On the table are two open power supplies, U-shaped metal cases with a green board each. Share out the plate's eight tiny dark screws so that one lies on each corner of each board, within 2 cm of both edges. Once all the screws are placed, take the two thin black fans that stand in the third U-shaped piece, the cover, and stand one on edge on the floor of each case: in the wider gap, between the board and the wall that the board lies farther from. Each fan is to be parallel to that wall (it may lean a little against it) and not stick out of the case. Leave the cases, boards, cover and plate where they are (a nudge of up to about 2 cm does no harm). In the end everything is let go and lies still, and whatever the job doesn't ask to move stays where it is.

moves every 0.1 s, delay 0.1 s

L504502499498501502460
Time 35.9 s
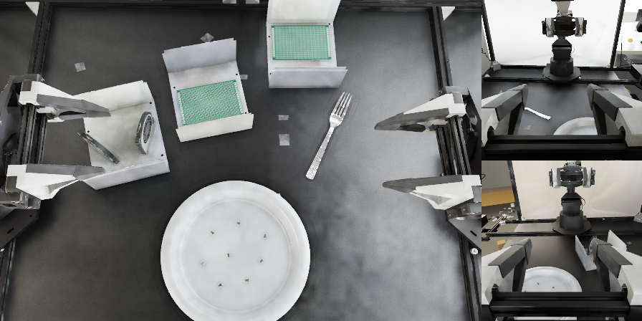C573 R539624288400496497497504600065 L460622291600498502502498400064

L507505497496501505460
L512508495495502508468
L515506493493502509487
L519507491491502511500
L521508489490503513500
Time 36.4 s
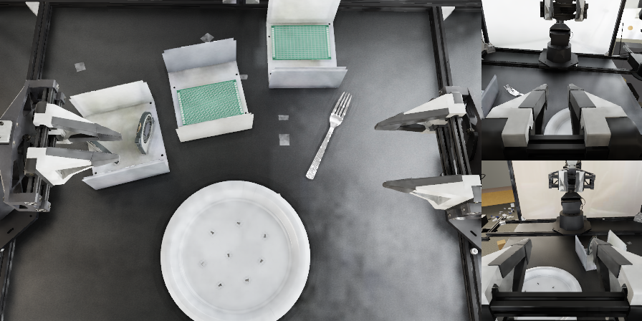C573 R539624288400496497497504600065 L464627290599510501502491400020

L523511487489502515500
L524512486488502517500
L523513485488501518500
L522512485488500518500
L520512483489499517500
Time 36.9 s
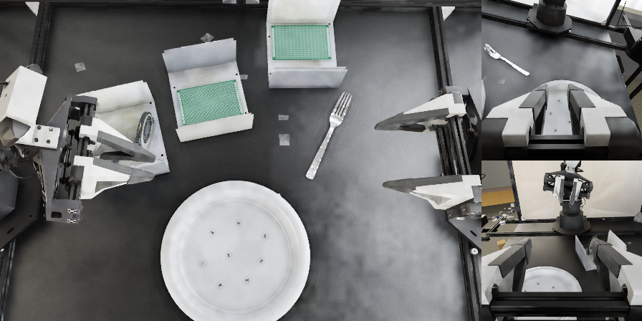C573 R539624288400496497497504600065 L473636286593536496506475403020

L518512483491499518500
L517512483492499518500
L516511484492498518500
L514512484492496518500
L513512483492496518500
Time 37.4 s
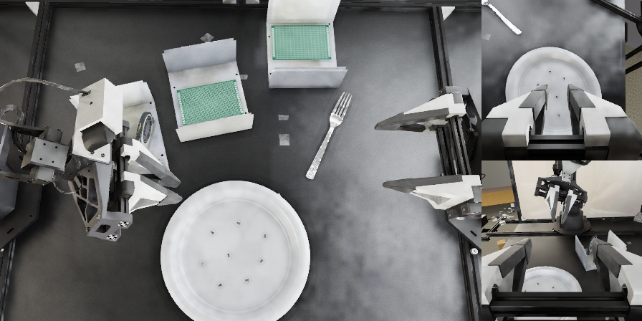C573 R539624288400496497497504600065 L479644281580560493518465408020

L511512482493496518500
L510512482494495518500
L509514481495495518500
L508516481495495518500
L507517482496494518500
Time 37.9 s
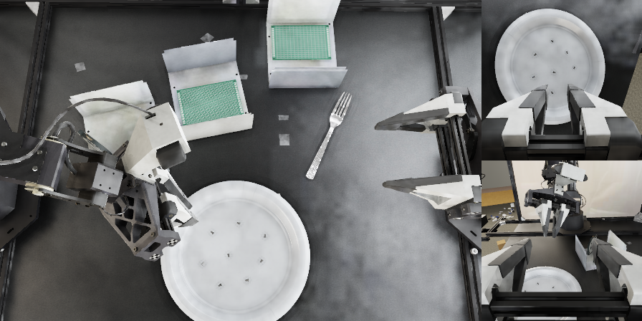C573 R539624288400496497497504600065 L483655274555583492541465415020

L506519482497493518500
L505523482498493518500
L504526481499492518500
L503528483500492516500
L503530483501493515500
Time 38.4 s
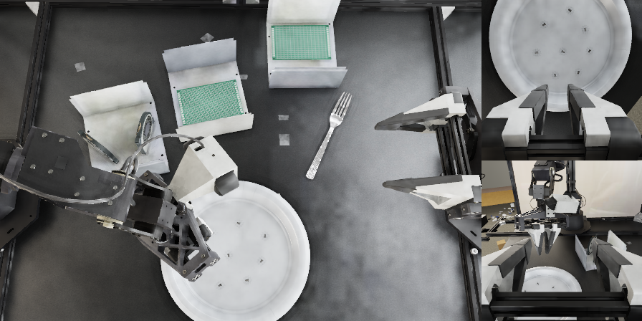C573 R539624288400496497497504600065 L484669268527596495561479424020

L503519487501495510500
L502518488501496508500
L502519489501496507500
L501518490501496507500
L501513491501497505500
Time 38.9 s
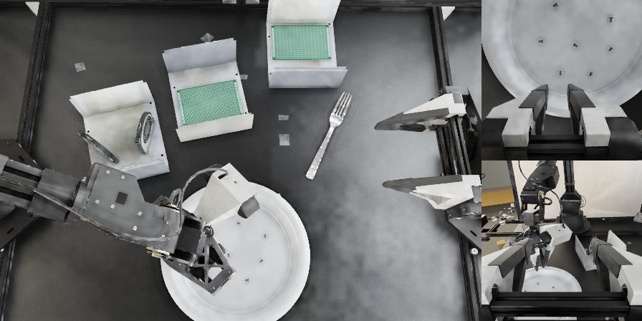C573 R539624288400496497497504600065 L484684265508600499570493429020

L501509492500497503500
L501506492500498502500
L502503492500499502500
L503500493
L502499494500499500500
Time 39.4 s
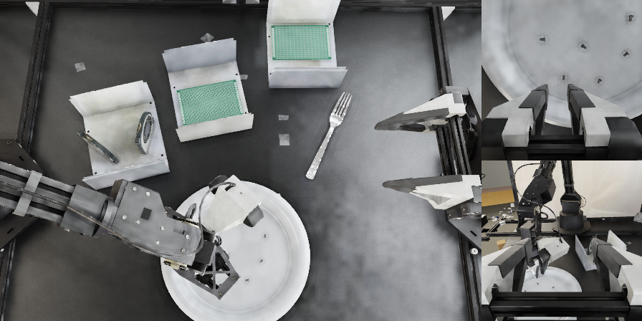C573 R539624288400496497497504600065 L483691263500600501573501432020

L502498494
L502498494500499499500
L503498494500499500500
L503497494
L503494495
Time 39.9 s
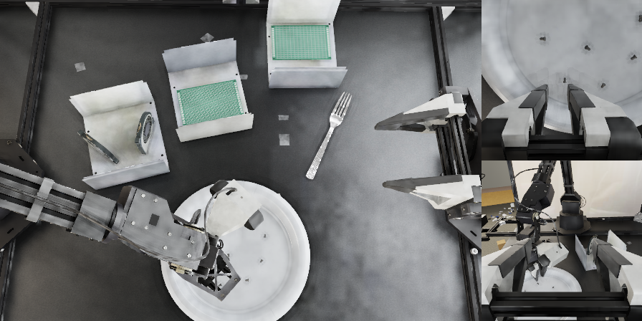C573 R539624288400496497497504600065 L482695263497600502575504434020

L503492495
L503491495
L503491495
L504490495
L504491495
L502492497
L502493499
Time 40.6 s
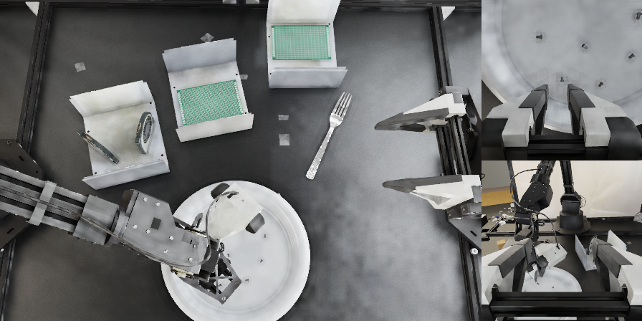C573 R539624288400496497497504600065 L482695262497600502575503434020

L502494500
L501497500
hold
hold
hold
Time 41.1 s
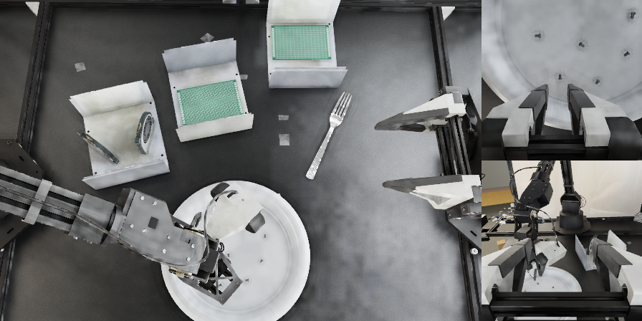C573 R539624288400496497497504600065 L483693261498600501575502434020

hold
L500506499
L500512499
L499515499
L497517499
L496518500
L494519501501500503500
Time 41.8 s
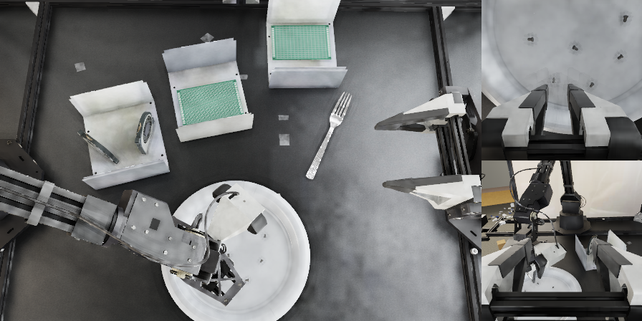C573 R539624288400496497497504600065 L485694261501600500575500434020

L494517502501500503500
L492518501501500503500
L492518501501501503500
L493516502501501503500
L493513502501501504500
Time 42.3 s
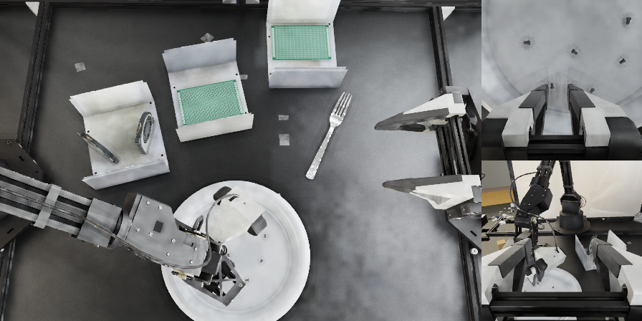C573 R539624288400496497497504600065 L485697260501600500575499434020

L493512502501500504500
L493511502501500503500
L493510502501501503500
L494509502
L494508502
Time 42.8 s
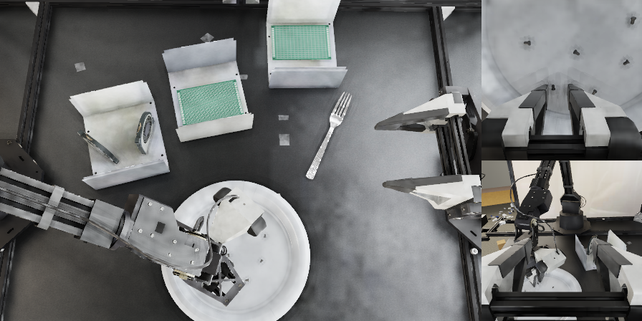C573 R539624288400496497497504600065 L484699260500600500575500434020

L496505501
L497504501
L497504502
L498503500
L498503501
L498502500
L499502501
L499502500
L499502500
L499502500
L499502500
L499502500
L499502501
L499502500
L498502500
L499501501
L499500500
L499500501500500500481
L499500500500499500481
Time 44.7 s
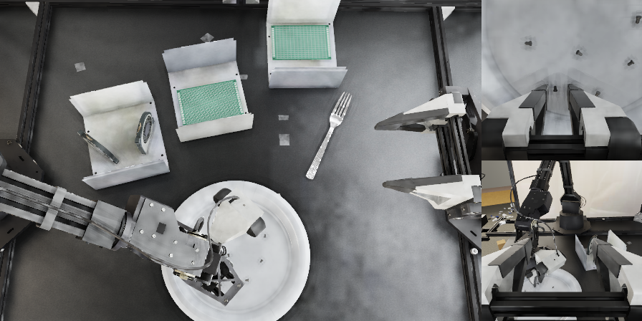C573 R539624288400496497497504600065 L484700261499600501575502433014

L500501500500499500492
L501500498
hold
L501500498
L501500498
L501500499
L501501498
L501500498
hold
hold
L500501498
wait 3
L501500498
L501500498
hold
R496501499498500498460 L501499498
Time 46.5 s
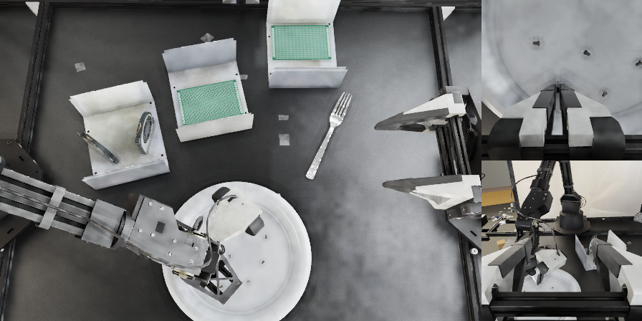C573 R539624288400496497497504600065 L483700261498600501575502433003

R491502499496500495460 L501498498
R485503497494499492468 L501496499
R481500495493498491487 L501494499
R476500493491499489500 L500491500
R473502493489499487500 L499486501
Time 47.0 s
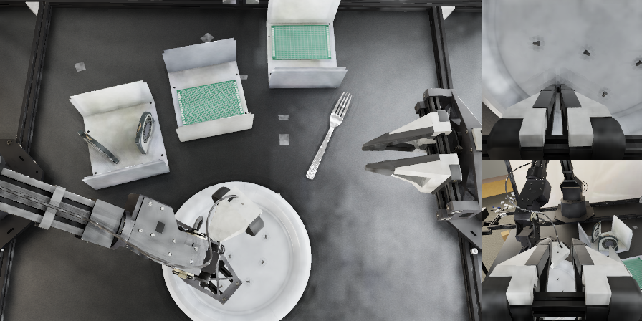C573 R535627288400507497498512599020 L483700261498600502575503434003

R470504490487499485500 L498480504
R469505489487500484500 L499473508
R469506488487501483500 L497467515500497497498
R470506487486502483500 L494465521500495497498
R472505487488503484500 L493465529501490498498
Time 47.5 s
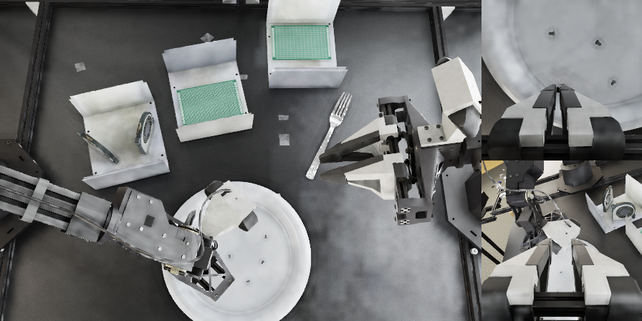C573 R522632285405532495506532595020 L479694264496600502575505434003

R475505487491502485500 L491467534502488499498
R482500489496500490500 L494474527502489499498
R484500490495501490500 L494476529503488499498
R482500489492503489500 L493476532503486499498
R485500489493503491500 L495478530503487499498
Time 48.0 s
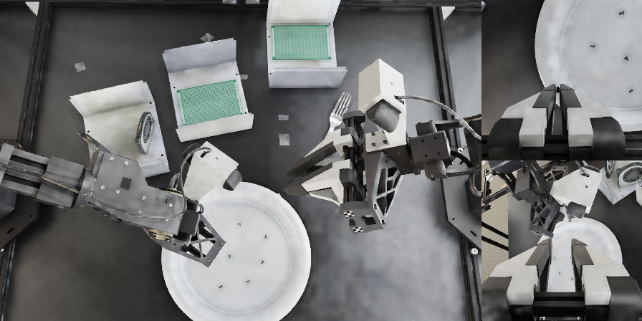C573 R513638282415553494520542589020 L474685275493600505584509446003

R485500489493503491500 L495479535503486499498
R484501488493504489500 L494479537503485500498
R486500489494503490500 L495481533503487500498
R486501488494503490500 L496482536503486500498
R486503488494504489500 L497482538503485500498
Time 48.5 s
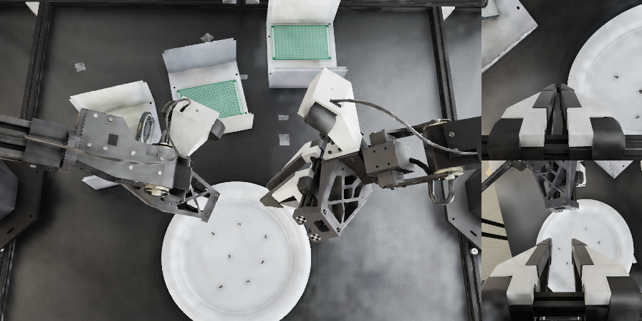C573 R507644280427568494535545582020 L470679288488599507592513463003

R488501488494504491500 L498483534503486500498
R489503487495505490500 L500482537503485499498
R487504487495506489500 L503481539503485499498
R489502488496504491500 L504482536503487498498
R490503488496504491500 L504483538503486499498
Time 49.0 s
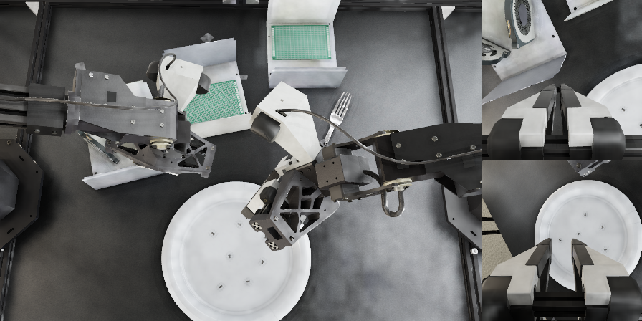C573 R502650276441581494552544574020 L467676303482598508597519482003

R489506488495506489500 L505485540503485500498
R491505488496506491500 L504488536503486500498
R492507488497506491500 L505490539503485501498
R491510486497507490500 L505490542503485501498
R492507488498505491500 L505491538502486501498
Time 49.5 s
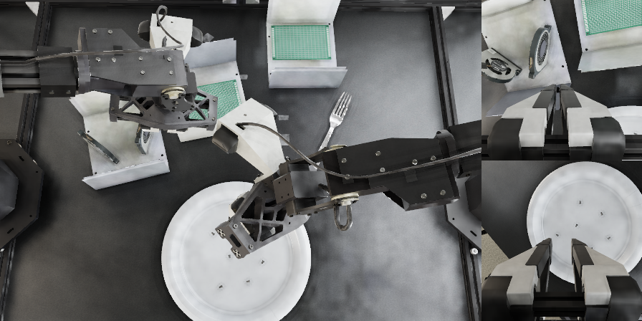C573 R498659273457590494568536564020 L467673317477597507597523501003

R493508488499505491500 L506493540502487500498
R493512488499507490500 L508495542502488501498
R494512488499507491500 L508496541503488501498
R495516488499507491500 L508504538503491500498
R495521488500508490500 L509513535502493499498
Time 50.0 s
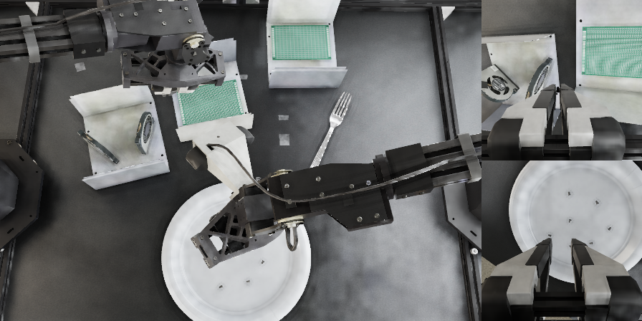C573 R496670270475597496581523554020 L468674332472596504595527518003

R495517488500506492500 L509513529502495498498
R497517489500506492500 L508516521502497498498
R497516489500506493500 L507517515502499497498
R497514490500505494500 L506516512502499497498
R497509491501504496500 L502514509
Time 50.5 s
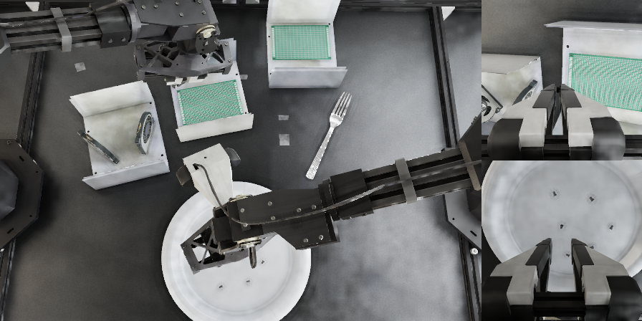C573 R495685268492600499590508544020 L470683340472596503594527522003

R498505491501503497500 L501511507
R498501492501502499500 L500508506
R498498492500501500500 L500506506
R497495493 L500504506
R497493494500501501500 L500503506
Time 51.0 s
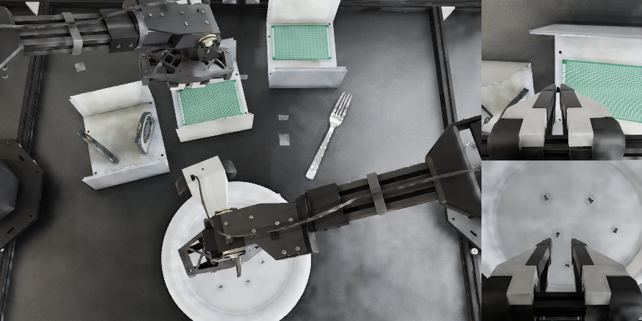C573 R496693266500600500592500539020 L471689340472596503594527521003

R496492494 L500503506
R497492493500501501500 L500503506
R497493493500500501500 L500503506
R497492493500500501500 L500501506
R497488493 L500499506
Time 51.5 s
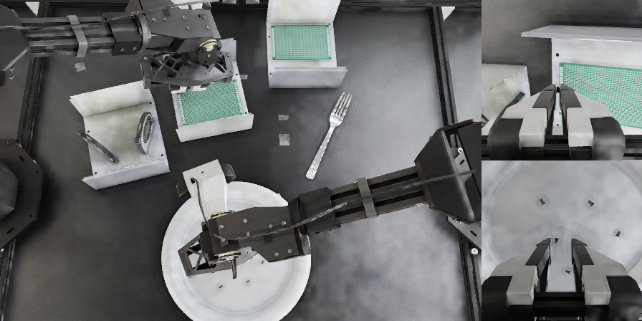C573 R496697266503600500593498537020 L471692341472596503594527521003

R496485493 L499497506
R496484494 L500496506
R496484494500499503500 L500496506
R496485494500499503500 L500495506
R496486495500499503500 L501495505
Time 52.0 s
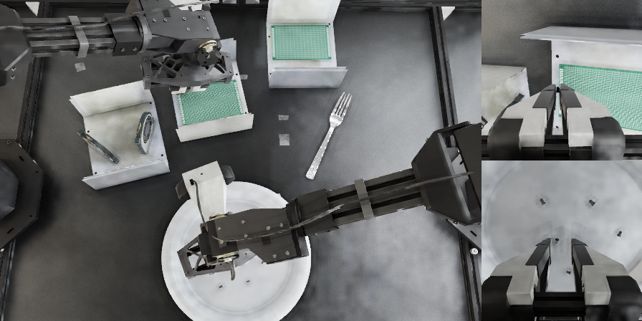C573 R496697265503600501593497537020 L471693341472596503594527522003

R497488497 L501496504
R498489499 L502496502
R498493500 L502496501
R499497500 L502496501
L502496501
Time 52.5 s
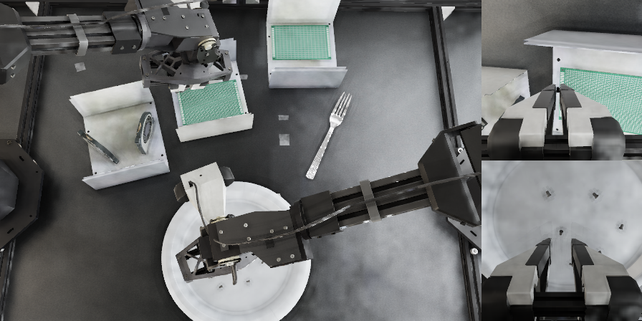C573 R495694264501600501593499538020 L470693342472596503594527523003

L502496501
L501497501
L501498501
hold
hold
